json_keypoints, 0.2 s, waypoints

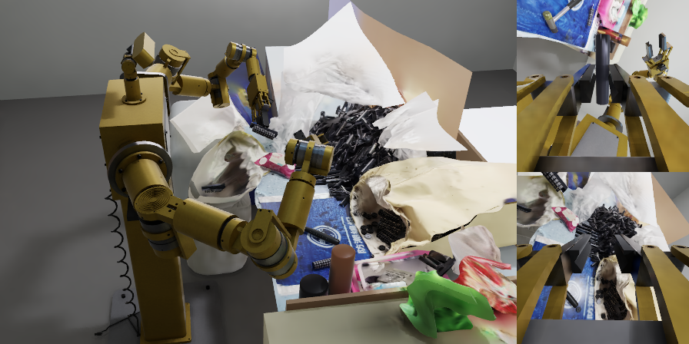R 466 -132 349, 34 80 -48, 84 -3 55, 33. L 355 135 276, -1 -95 -30, 37 -28 88, 18. Camera 111 -1490 1211, 11 82 -56, 99 -14 0
{"right": {"points": [424.4, -228.3, 407.0, 443.5, -131.0, 334.5, 487.5, -132.4, 363.2]}, "left": {"points": [356.1, 249.9, 311.9, 362.1, 130.1, 292.4, 348.1, 140.7, 259.1]}}

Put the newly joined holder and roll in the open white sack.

{"right": {"points": [447.5, -232.5, 383.7, 473.0, -140.7, 306.0, 521.3, -152.1, 327.0]}, "left": {"points": [351.5, 283.4, 311.1, 342.2, 176.6, 256.2, 335.6, 187.1, 240.5]}}
